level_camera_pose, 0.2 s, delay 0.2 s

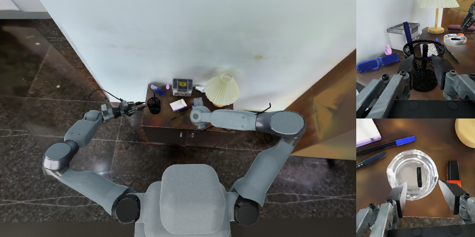R 144 1044 487, 12 90 42, 98 -17 7, 50. L -203 1011 545, 91 15 39, 39 1 -92, 27. Camera 1114, 1 91 41, 100 -1 0
R536761372512590542598483507050 L449753386591515539539501408027

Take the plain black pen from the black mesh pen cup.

R536761372512590542598483508051 L454753387591514538538501408022
